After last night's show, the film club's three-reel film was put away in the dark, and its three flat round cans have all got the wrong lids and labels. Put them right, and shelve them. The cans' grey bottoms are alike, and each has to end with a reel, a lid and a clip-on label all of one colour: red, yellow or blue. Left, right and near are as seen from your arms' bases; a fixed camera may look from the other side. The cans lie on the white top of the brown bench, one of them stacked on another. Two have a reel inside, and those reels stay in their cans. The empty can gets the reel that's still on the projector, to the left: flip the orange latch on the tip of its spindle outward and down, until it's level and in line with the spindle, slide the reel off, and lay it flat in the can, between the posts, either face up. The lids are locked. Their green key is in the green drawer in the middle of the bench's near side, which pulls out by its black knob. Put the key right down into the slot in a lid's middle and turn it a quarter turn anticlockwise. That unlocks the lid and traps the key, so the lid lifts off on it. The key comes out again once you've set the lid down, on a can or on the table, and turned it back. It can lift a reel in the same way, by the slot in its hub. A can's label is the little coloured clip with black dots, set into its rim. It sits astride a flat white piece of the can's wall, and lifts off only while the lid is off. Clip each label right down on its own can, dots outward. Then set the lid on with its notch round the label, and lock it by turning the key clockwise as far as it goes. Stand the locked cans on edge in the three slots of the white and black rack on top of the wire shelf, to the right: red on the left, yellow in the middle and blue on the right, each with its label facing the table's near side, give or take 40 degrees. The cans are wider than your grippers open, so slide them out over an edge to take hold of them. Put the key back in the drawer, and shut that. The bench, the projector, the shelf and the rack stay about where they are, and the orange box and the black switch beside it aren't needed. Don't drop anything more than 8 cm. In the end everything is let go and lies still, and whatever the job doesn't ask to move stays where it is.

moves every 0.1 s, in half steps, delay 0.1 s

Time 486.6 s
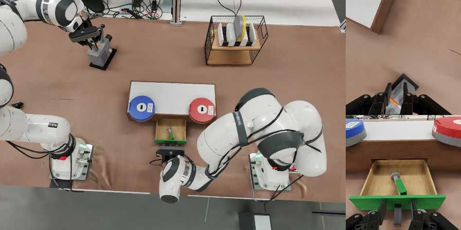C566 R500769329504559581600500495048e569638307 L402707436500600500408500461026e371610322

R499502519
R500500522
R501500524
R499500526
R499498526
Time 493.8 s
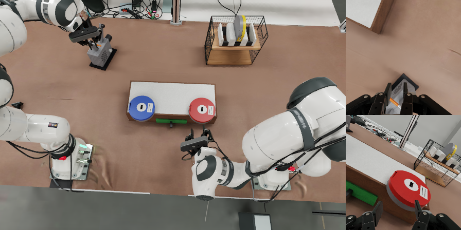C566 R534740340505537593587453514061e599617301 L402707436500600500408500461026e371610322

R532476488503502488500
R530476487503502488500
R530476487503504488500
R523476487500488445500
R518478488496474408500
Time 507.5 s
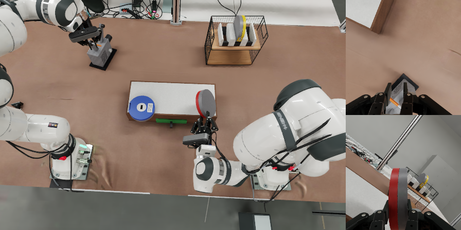C566 R541725354512502599577436492033e593620303 L402707436500600500408500461026e371610322

R532444553472538503490
R534434557468540498490
R536432558466542497490
R536436555466542497490
R534440554467540495490
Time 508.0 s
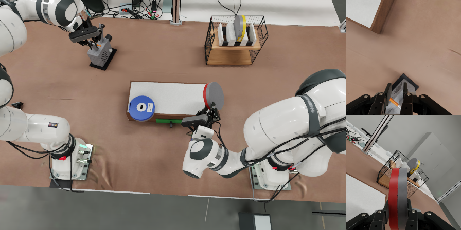C566 R548716362536519591573433485033e604615306 L402707436500600500408500461026e371610322

R532442553467540495490
R529444553467540495490
R528444552466540497490
R529440550465538498490
R528438548464538500490
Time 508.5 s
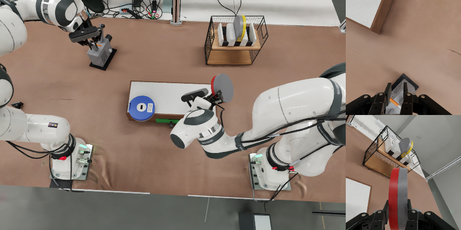C566 R554707372558537573566427484033e612613309 L402707436500600500408500461026e371610322

R528436548463536502490
R526436548462534506490
R523438552463534509490
R521440555462532513490
R518442555461530515490
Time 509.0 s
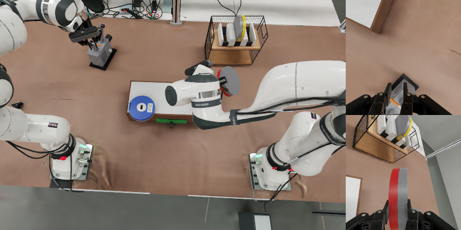C566 R559697381569556547567426490033e616612312 L402707436500600500408500461026e371610322

R516444559462528521490
R517444562464526522490
R516446566466524526490
R518448570467522528490
R518452577469520532490
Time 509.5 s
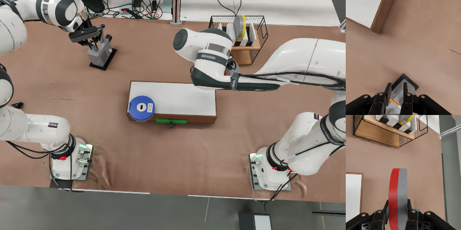C566 R563689392563575519577436498033e619612316 L402707436500600500408500461026e371610322

R517456583473518537490
R517462590478514541490
R518466596484512542490
R511476574490508529490
R516478573495506530490
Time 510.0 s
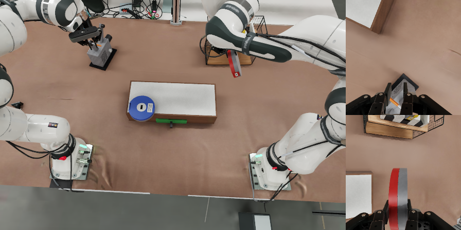C566 R568681406542591500591458501033e622612319 L402707436500600500408500461026e371610322

R517480576498506532490
R514482569499506531490
R527480578501504532490
R532480581502504533490
R532480579505504532490
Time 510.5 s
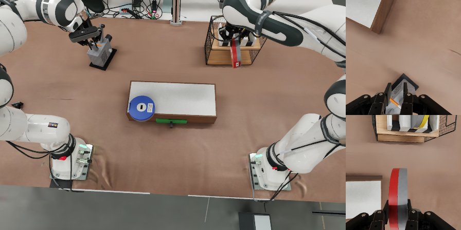C566 R572678418522597496597478502033e624612321 L402707436500600500408500461026e371610322

R529486586506504528490
R525490593506504523490
R520494600506502521490
R511498582504504512490
R504508592504504505490
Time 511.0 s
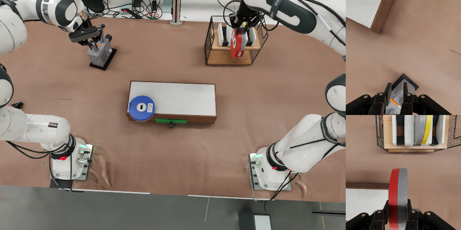C566 R579676431503600498600497502033e626612323 L402707436500600500408500461026e371610322

R497514602503504502490
R495520616
R498518600
R500520605502504497490
R497522609
